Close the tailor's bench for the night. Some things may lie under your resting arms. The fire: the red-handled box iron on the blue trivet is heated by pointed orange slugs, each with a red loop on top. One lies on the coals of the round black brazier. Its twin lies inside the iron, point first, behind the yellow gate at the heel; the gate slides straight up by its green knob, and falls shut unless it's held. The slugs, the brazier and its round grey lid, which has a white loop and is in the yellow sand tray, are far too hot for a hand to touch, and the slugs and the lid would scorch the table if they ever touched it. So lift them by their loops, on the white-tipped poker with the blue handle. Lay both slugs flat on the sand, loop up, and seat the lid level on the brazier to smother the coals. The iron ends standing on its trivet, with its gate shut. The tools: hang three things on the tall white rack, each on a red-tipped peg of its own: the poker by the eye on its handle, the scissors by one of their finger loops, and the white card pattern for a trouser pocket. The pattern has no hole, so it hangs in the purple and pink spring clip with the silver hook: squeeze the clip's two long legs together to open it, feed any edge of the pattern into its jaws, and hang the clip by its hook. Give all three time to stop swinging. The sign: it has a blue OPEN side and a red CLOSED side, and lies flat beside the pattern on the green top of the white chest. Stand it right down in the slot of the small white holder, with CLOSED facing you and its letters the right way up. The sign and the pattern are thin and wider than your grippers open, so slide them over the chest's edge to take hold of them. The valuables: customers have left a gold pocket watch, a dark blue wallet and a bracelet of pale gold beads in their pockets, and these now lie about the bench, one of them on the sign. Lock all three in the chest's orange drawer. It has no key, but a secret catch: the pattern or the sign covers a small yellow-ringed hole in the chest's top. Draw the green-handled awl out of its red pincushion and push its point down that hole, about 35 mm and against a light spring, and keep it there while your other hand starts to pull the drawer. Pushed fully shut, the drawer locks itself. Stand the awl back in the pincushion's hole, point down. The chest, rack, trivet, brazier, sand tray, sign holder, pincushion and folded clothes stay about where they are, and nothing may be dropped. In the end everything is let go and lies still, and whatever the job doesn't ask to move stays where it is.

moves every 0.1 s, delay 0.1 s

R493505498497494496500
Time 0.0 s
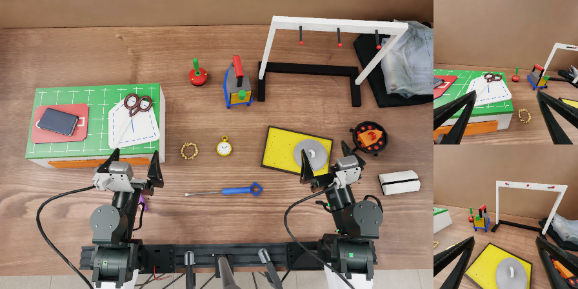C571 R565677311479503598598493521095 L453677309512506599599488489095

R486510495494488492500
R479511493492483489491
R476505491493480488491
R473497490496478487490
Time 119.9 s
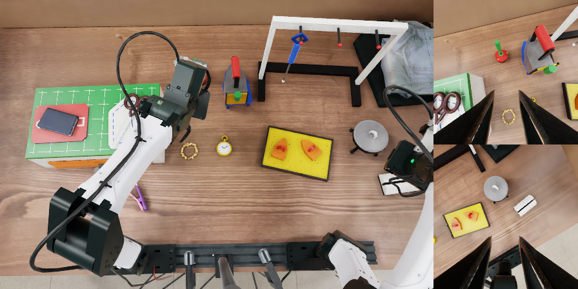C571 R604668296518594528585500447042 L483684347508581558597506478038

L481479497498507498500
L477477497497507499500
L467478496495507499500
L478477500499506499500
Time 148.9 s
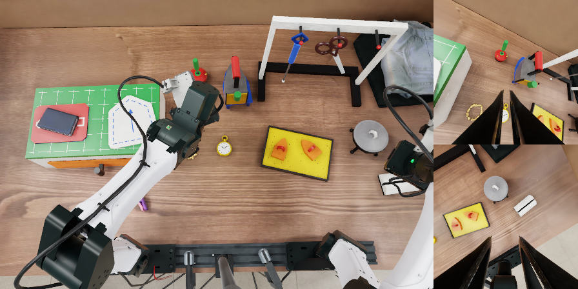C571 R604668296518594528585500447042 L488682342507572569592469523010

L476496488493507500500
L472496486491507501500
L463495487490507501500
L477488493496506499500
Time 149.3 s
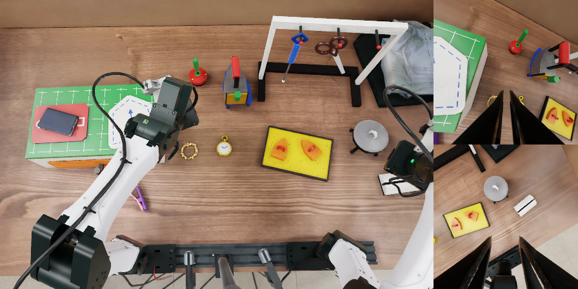C571 R604668296518594528585500447042 L476686338505583556594476526010

L479486494496508499500
L474488490493508500500
L464490490491507501500
L477491495496507500500
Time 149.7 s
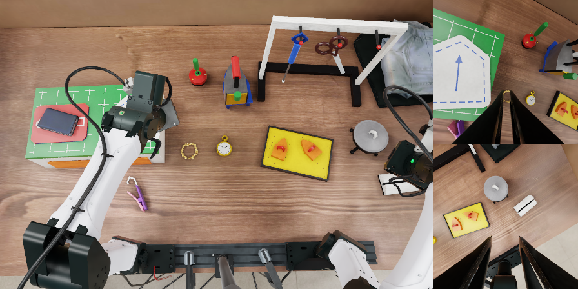C571 R604668296518594528585500447042 L465686334505589546595481526010

L478494495495508500490
L474499491491508501490
L464500490489507502500
L476498495493507501500
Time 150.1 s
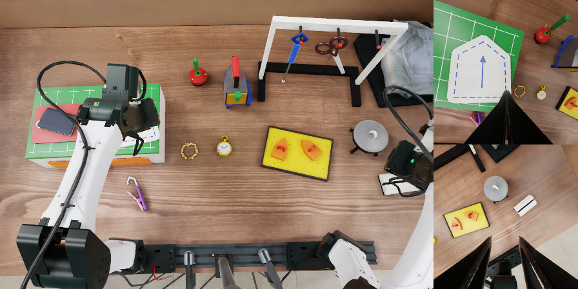C571 R604668296518594528585500447042 L454686332504594535596486526000

L476498495493507501500
L472499493491508502500
L463500491490507503500
L474499495494506502500
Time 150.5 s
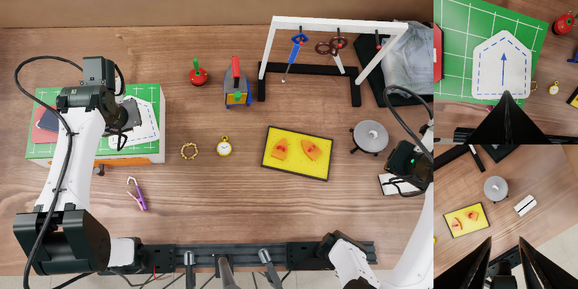C571 R604668296518594528585500447042 L443686329503597522597491524000

L474499494493507502500
L469499492491507502500
L463501491490506503500
L470500493493506503500
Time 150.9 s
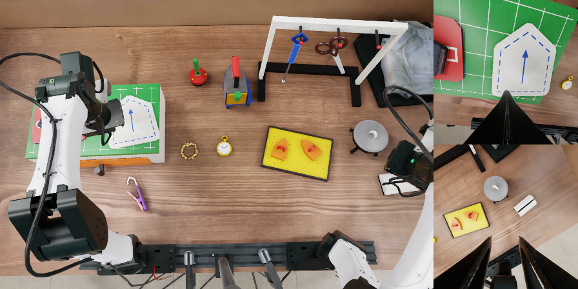C571 R604668296518594528585500447042 L433687327503599510598495521000

L479503501496506503500
L483505506497505503500
L485508507497503502500
L488506504497502502500
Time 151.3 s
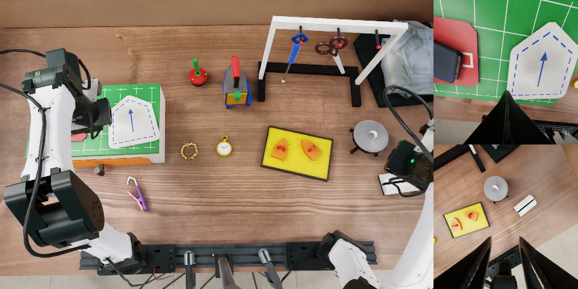C571 R604668296518594528585500447042 L426690328501600504598498518000

L493505502
L496504500
L497505500
L498508499
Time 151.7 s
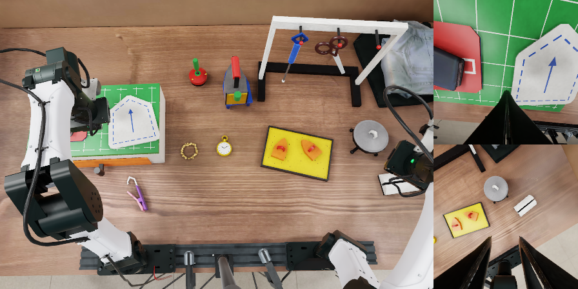C571 R604668296518594528585500447042 L424692329500600503599499517000

L499511497
L500513495
L500513493
L500510492
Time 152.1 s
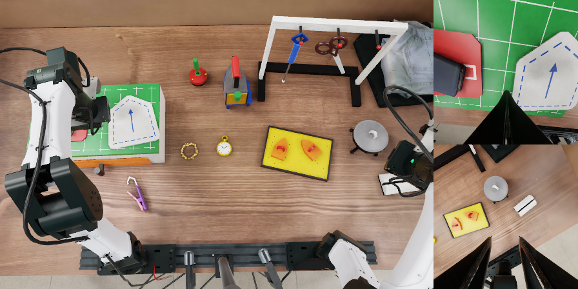C571 R604668296518594528585500447042 L423693331500600505599500517000

L500508492
L500506492
L500506492
L500506492
L500506492
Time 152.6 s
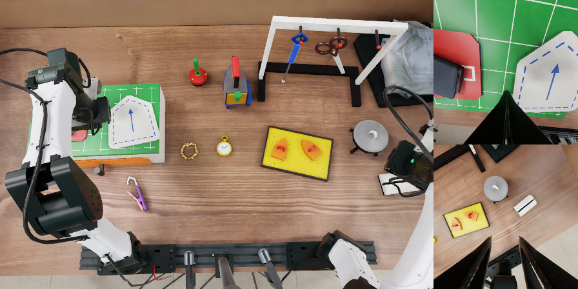C571 R604668296518594528585500447042 L423694331500600504599499516000

L500504494
L500501497
hold
L499498499
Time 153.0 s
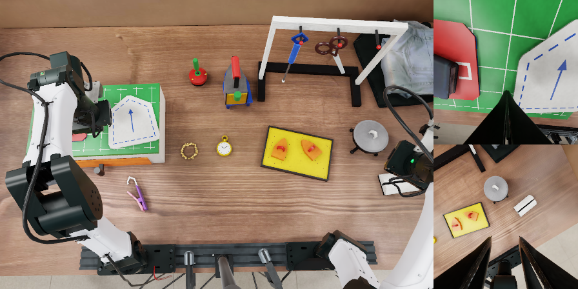C571 R604668296518594528585500447042 L424696329500600502599500516000

L500498500
L500498500
L500497500
L500497500
L500497500
L500498500
L500498500
L500498500
L500498500
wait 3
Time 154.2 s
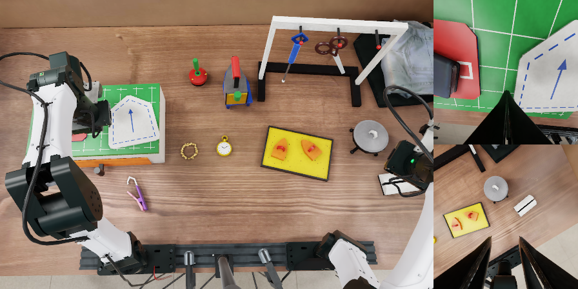C571 R604668296518594528585500447042 L423696329500600502599500516000

hold
L502506500
L504512499
L504510499
L504505499
L508501501
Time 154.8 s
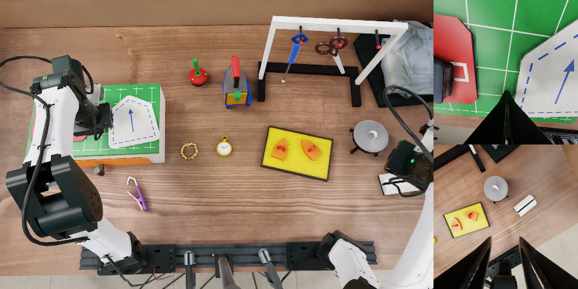C571 R604668296518594528585500447042 L423698329500600502599500516000

L513501501500498500500
L520501502
L527501503
L522501503
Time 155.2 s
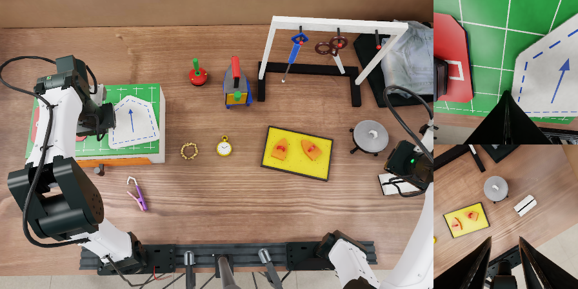C571 R604668296518594528585500447042 L426698329499600503599500517000

L519502503
L518501503
L520501503
L518501502
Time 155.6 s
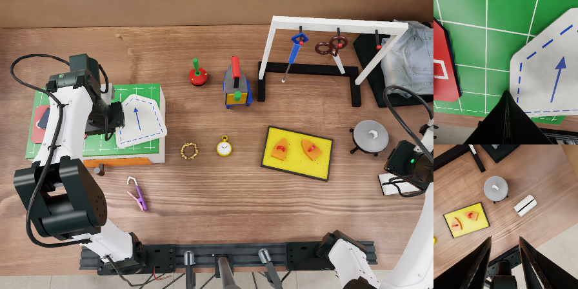C571 R604668296518594528585500447042 L431698329498600503599501517000

L515501502
L514500502500500499500
L515499502
L515498502
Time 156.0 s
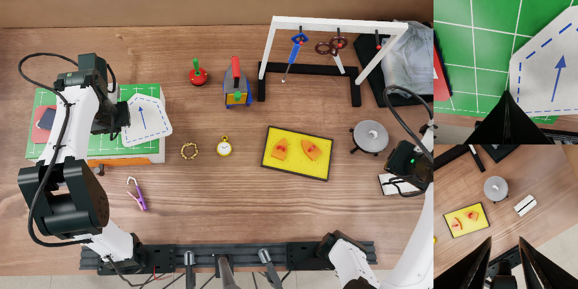C571 R604668296518594528585500447042 L434698330498600502599501517000

L513498501
L510498501
L508498501
L507498501
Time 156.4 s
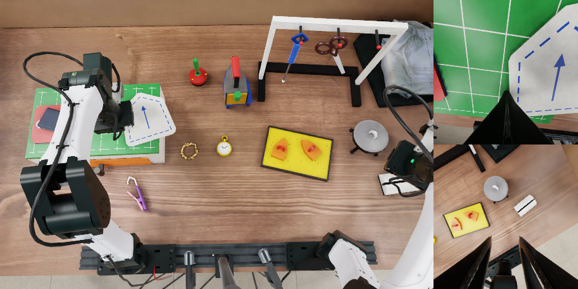C571 R604668296518594528585500447042 L436698330498600503599501516000

L507498501
L507498501
L506498501
L503498501
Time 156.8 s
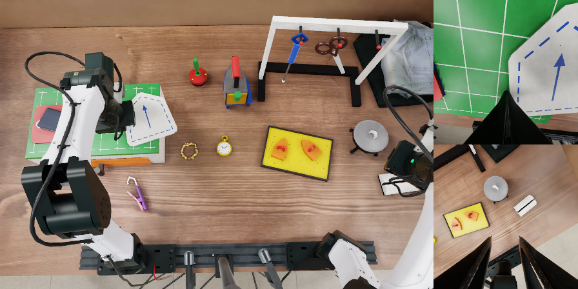C571 R604668296518594528585500447042 L437698330498600503599501517000

L502498501
L501498502
L501498502
L501498502
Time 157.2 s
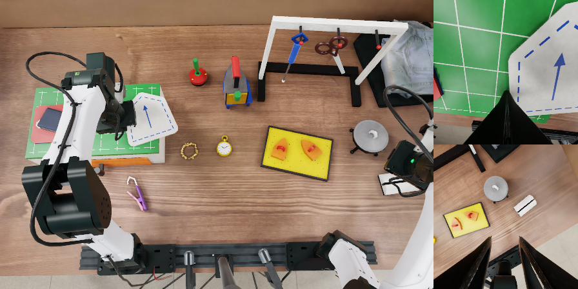C571 R604668296518594528585500447042 L438698330499600502599501517000

L501498502
L501498502
L500498502
hold
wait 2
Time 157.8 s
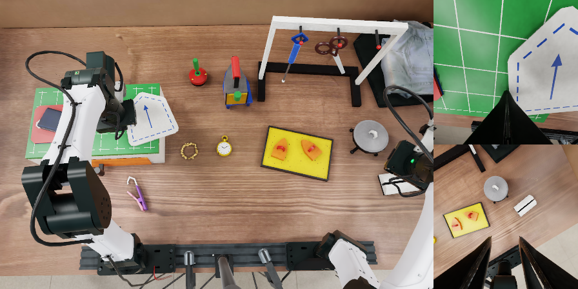C571 R604668296518594528585500447042 L438698330499600503599500517000

hold
R485503502503500504500 L495500499
R470507505506500508500 L490500499
R458510506508501512500 L486500499
R466509506507502511500 L487500499
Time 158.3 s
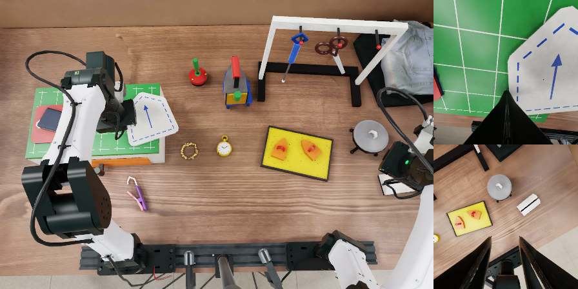C571 R599669296515594531586504448042 L438698330499600503599500517000

R465509507506503513500 L489496499
R461511508507503514500 L491493499
R454513508508503515500 L492489500
R466509504506504512500 L492492500
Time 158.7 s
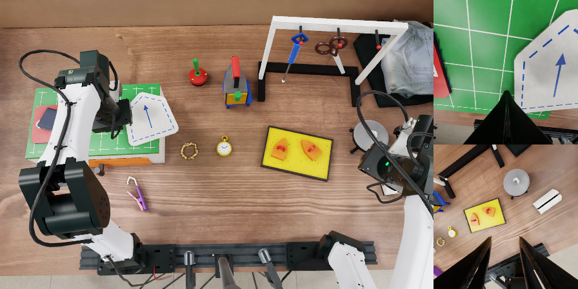C571 R588672299505592538585517450042 L436696330499600503599500517000

R466509503505505513500 L494488500
R463511505505505514500 L494482499
R455513505506504516500 L494476500
R468510503504505513500 L494483501
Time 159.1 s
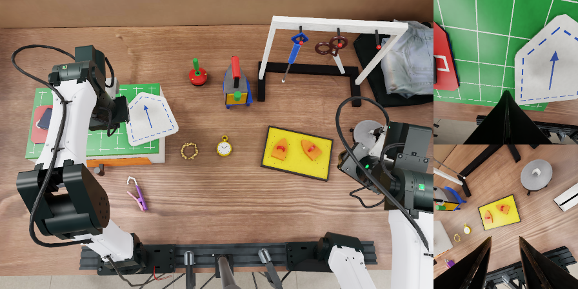C571 R576674301495589546583530452042 L435691330499600502599500516000

R468510502503505514500 L495492501
R464512504504505514500 L495498500
R456514503505504515500 L495500499
R470511500502505512500 L495501500
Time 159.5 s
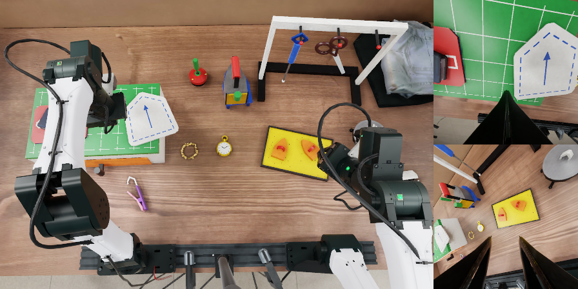C571 R564677304483583553578544456042 L435687330499600503599500516000

R472511500501507512500 L495501500
R469512504503506512500 L496501499
R462515504504506513500 L498501499
R476513501501507509500
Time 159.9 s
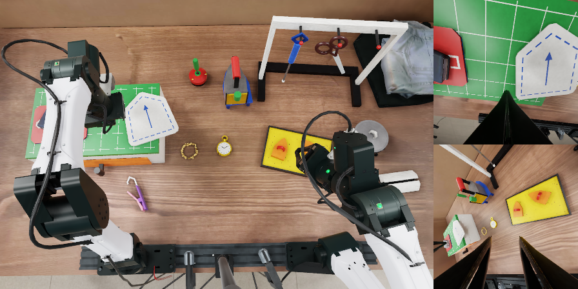C571 R553679305474578557573555459042 L434687330499600503599500517000

R477513501501508509500
R473512505504507511500
R466515504505506512500
R479515501501507508500
